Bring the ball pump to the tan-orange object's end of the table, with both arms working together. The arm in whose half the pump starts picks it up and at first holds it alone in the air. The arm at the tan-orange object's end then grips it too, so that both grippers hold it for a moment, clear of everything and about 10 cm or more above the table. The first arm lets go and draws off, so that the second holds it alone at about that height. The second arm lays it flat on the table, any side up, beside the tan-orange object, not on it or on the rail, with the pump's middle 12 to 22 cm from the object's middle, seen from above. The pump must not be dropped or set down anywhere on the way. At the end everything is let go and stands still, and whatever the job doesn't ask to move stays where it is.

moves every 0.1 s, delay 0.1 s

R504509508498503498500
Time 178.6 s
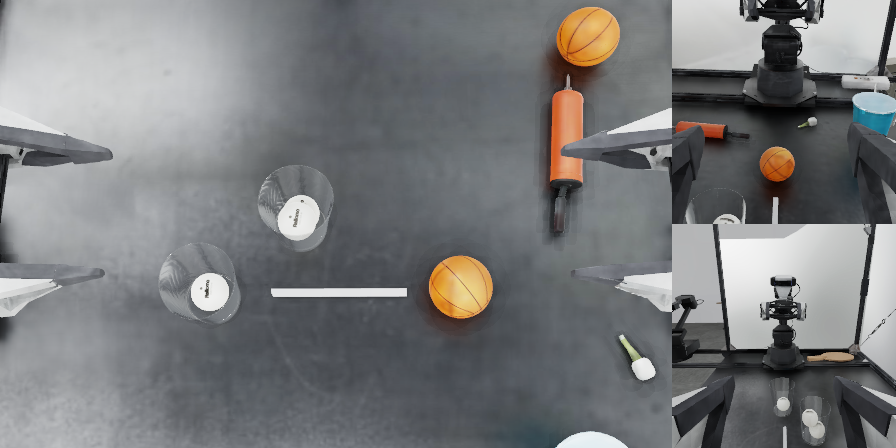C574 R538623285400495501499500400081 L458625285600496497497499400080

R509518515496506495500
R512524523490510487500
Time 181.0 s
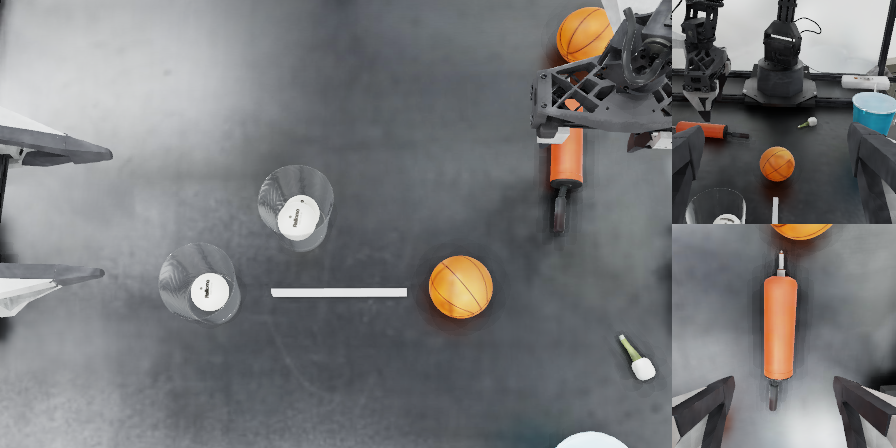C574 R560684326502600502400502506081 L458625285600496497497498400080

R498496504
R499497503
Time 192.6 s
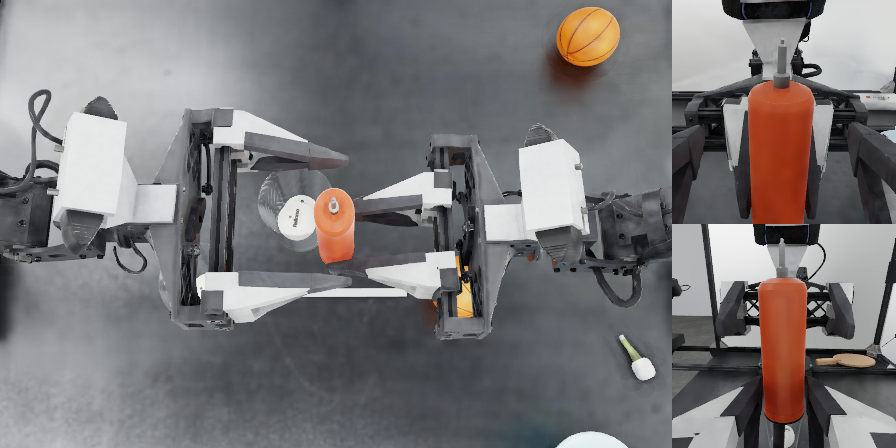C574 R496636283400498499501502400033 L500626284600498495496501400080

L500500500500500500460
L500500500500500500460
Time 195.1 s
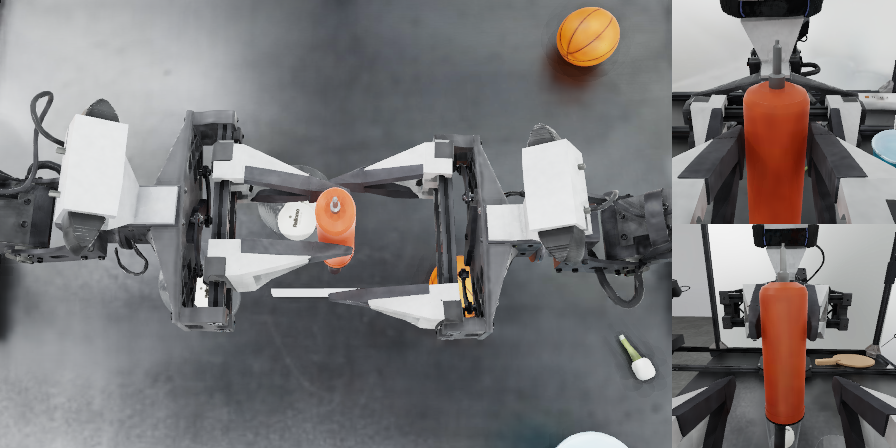C574 R498636283400497499501502400079 L501626283600497495495502400033

R557502500
R562503500 L491500507500498501490
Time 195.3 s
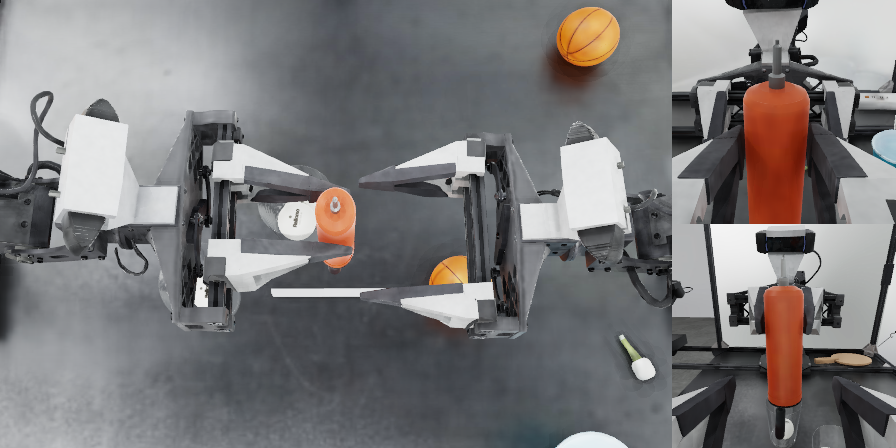C574 R505635283400496499501502400079 L501626283600497495495502400033

R561506500 L482502516500496502490
R549507500 L468505529499492508490
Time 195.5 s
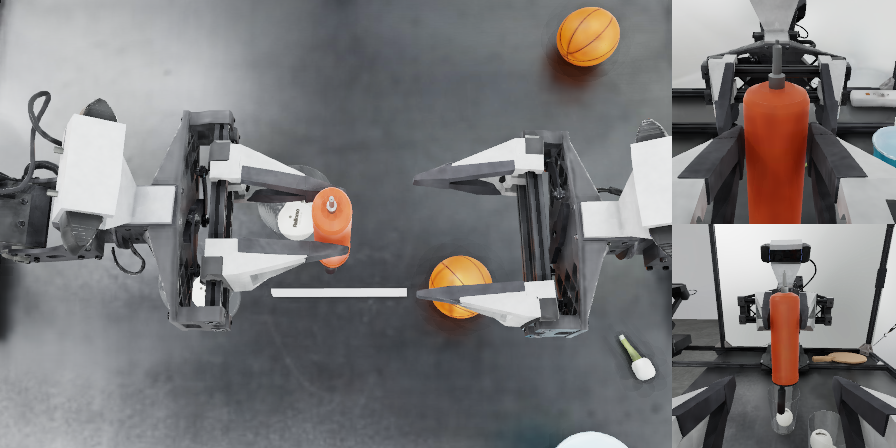C574 R515634283400495499501502400079 L499627284600499496496501400033

R537509500 L458508539498489513490
R521510500 L450514545497487521490
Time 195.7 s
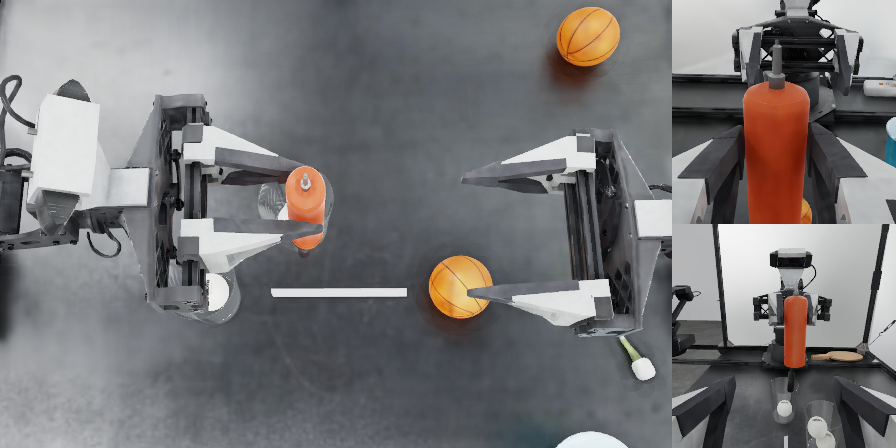C574 R523633283400495499501502400079 L493628290600504501501500400033

R510511500500500497500 L446519548495485527490
R504511500500500497500 L445525549493483531490
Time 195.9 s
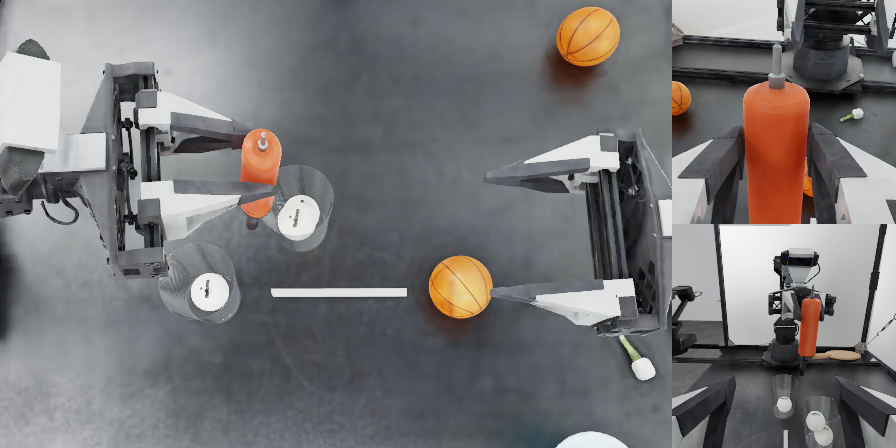C574 R526633283400495499501502400079 L485630298598517509509499400033

R503510500 L444528548491482532490
R503510500 L446528547489481531490
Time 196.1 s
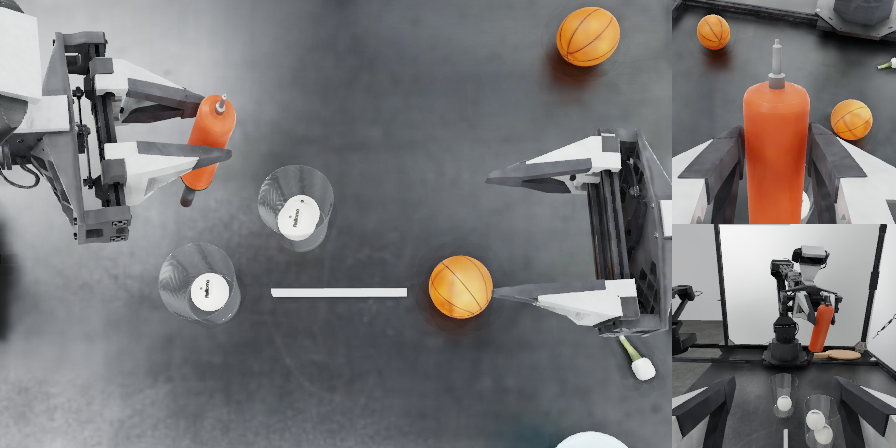C574 R527634283400495499501502400079 L475635306592536518520497402033

R502510500 L448525547488479529490
R502507500 L450527545486478528490
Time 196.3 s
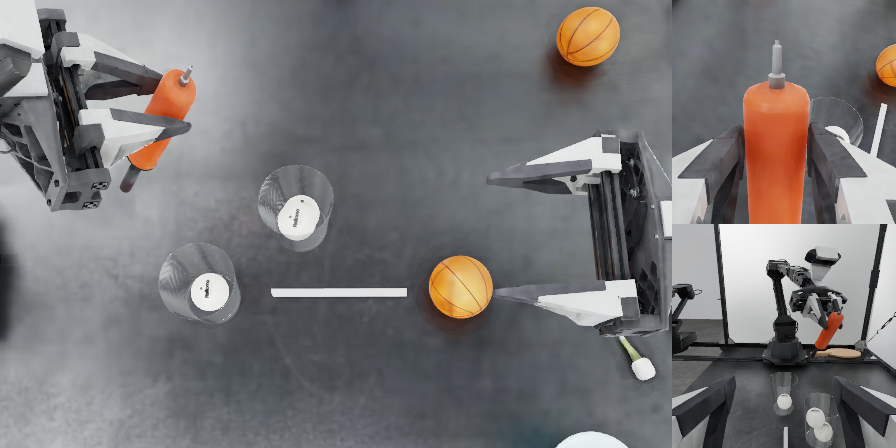C574 R527635283400496499501502400079 L465641315580554525533495406033

R501505500 L451529544485478528490
R500504500 L453534543483478527490
